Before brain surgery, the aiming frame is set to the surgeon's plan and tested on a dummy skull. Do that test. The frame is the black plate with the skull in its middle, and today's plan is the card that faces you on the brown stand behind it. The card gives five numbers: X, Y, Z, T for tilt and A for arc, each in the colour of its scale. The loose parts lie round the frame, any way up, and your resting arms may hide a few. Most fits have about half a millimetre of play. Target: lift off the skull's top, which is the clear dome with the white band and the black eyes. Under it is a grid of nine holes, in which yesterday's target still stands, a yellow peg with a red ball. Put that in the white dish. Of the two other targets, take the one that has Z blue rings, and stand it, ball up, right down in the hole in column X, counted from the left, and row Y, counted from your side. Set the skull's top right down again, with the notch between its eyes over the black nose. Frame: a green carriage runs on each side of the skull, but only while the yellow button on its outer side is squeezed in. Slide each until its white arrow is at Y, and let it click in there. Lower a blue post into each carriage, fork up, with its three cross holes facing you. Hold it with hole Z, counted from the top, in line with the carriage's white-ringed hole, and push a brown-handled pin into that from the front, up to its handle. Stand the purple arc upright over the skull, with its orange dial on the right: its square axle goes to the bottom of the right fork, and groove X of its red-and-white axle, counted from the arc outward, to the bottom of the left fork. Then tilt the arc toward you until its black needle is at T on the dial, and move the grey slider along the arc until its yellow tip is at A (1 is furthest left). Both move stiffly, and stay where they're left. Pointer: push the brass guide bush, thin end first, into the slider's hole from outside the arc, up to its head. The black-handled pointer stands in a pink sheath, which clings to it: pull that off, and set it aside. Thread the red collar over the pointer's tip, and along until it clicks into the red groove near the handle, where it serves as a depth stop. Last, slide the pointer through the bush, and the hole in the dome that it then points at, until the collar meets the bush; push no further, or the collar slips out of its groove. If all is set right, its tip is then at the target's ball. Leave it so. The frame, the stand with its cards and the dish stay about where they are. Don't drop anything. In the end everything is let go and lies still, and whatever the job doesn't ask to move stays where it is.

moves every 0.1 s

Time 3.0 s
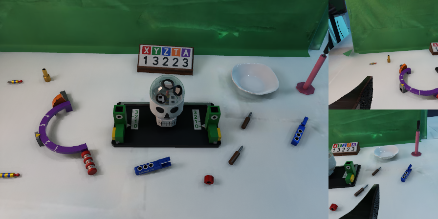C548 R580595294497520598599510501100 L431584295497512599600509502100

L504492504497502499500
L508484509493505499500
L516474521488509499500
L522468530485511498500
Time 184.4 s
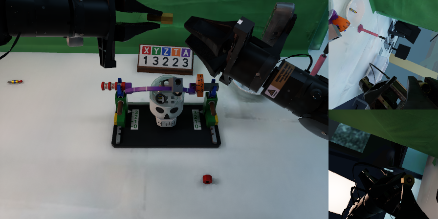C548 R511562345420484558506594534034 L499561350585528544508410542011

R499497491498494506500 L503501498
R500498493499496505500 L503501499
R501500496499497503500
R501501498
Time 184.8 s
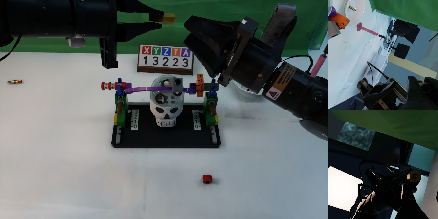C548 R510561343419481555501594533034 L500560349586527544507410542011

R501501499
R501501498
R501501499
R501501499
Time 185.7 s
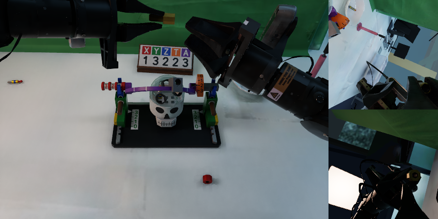C548 R510561342418481554500595533034 L500560349586527544507410542011

R488495508500499499500
R485492510501498499500
R485491509
R486493507
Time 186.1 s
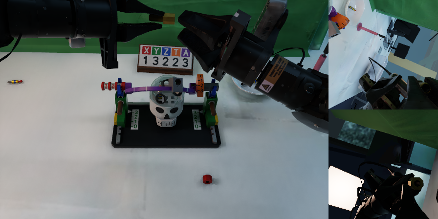C548 R508560345418481553500595533034 L500560349586527544507410542011

R487494506
R489494506
R491494505
R491494505
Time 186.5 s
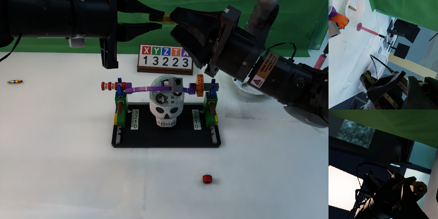C548 R505560347417482553500594533034 L500560349586527544507410542011

R490494505
R492494505
R495494504
R497494503
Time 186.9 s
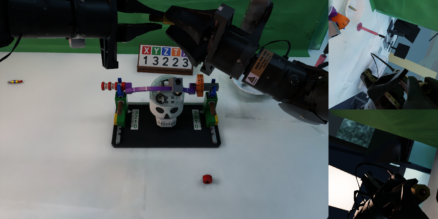C548 R503560348417482552501594533034 L500561349586527544507410542011

R497494502
R497495502
R498496501
R500497501
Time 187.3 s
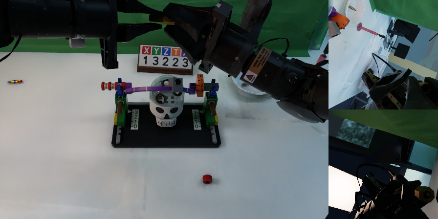C548 R502559348417482553500594533034 L500561349586527544507410542011

R500498501500501501472
R500499500500500501472
R500499500500500500486
R500499500500500500492
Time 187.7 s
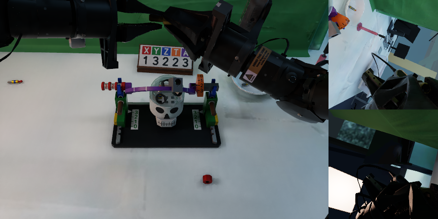C548 R502559348417482553500595533016 L500561349586527544507410542011

R500499500500500500492
R500500500500500500492
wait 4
L500500500500501500514
L500500500500500500511
L500500500500500500507
hold
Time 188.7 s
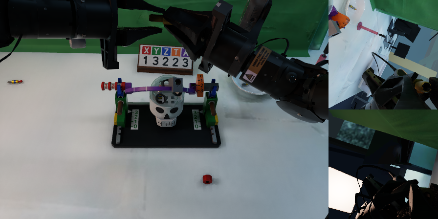C548 R502559349417482553500595533016 L500561349586527543507410543021

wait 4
L493498498
L486497495
R502501502505505496490 L481495491
R504503504510510492490 L478492488
R506506506513513488490 L478491486
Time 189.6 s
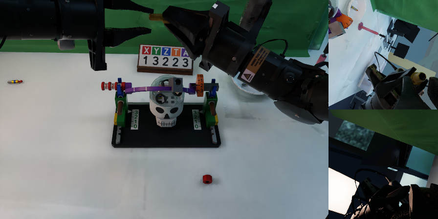C548 R502559349419482555504593537016 L495560348586527544506410543021

R508509505513515486490 L479492486
R509511504512515484490 L485494489
R509512504512514483490 L492496493
R509514503511513482490 L496498495
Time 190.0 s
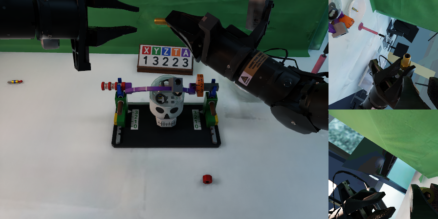C548 R505562352426487566528583548016 L490558345586527544506410543021

R509515502511513481490 L498498496
R509517501510512480490 L498498496
R510518500509512479490 L498498496
R510519498508510478490 L499498497
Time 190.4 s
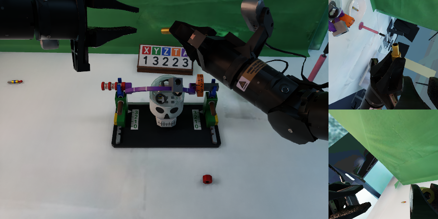C548 R507567353433494574551569551016 L490558344586527544507410542021

R510520497508509478490 L499499498
R509521495507508477490
R509522494507508477490
R509523493506506476490
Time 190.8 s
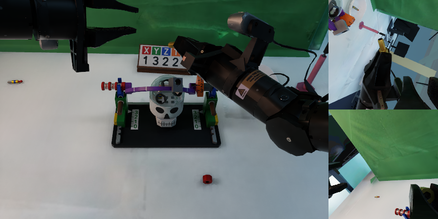C548 R509573352439503579569552551016 L490558344586527543507410543021

R509523492505505476490
R509524491504504475490
R508525489503503475490
R508524488503501476490
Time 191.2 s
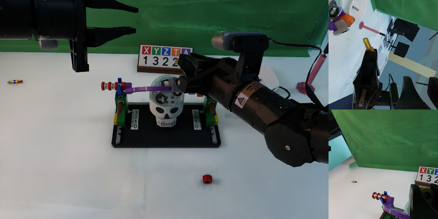C548 R512581350446516582583526550016 L490558344586527543507410543021

R507522489502500479490
R506519490501499483490
R505513492501499489490
R503510495500499493490
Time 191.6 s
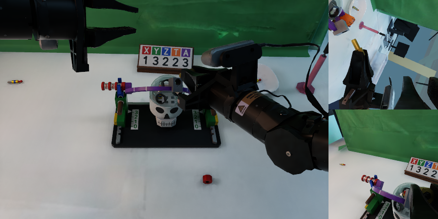C548 R513586348448523582586512551016 L490558344586527543507410543021

R501509498500500495490
R499510500500500496490
R498511501500500496490
R498512502500499497490
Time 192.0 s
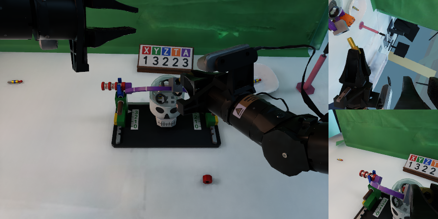C548 R513589347449526582586509550016 L490558344586527543507410543021

R498508502
R499503502
hold
R499498501
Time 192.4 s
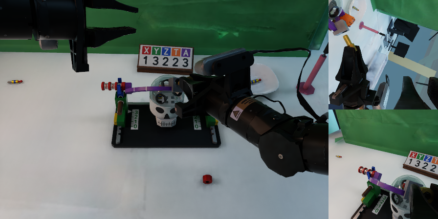C548 R513591348449527582586508551016 L490558344586527543507410543021

R499498500
R499498500
hold
hold
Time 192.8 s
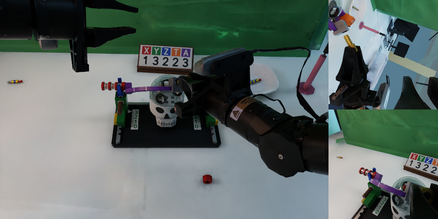C548 R513590348449526582585507551016 L490558344586527543507410543021

hold
hold
hold
R501502503500501499508
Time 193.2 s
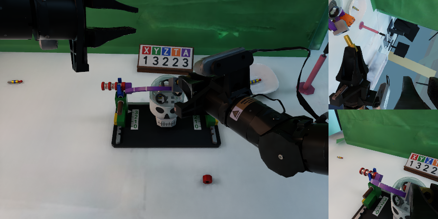C548 R512590348448526582585507552016 L490558344586527543507410543021

R502502505
R501503505
R501502505
R501501504
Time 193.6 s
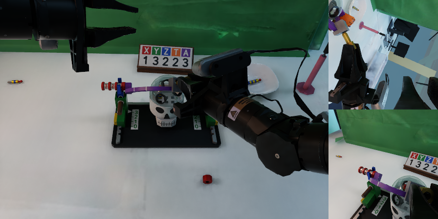C548 R512592349449527582586507551016 L490558344586527543507410543021

R502500503
R502499502
R502498502
R502499502
R502499502
R501499501
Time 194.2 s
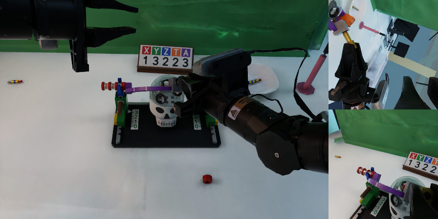C548 R513592349449526582586507551016 L490558344586527543507410543021

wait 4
R499499500
R498499499
R498500499
R498500499
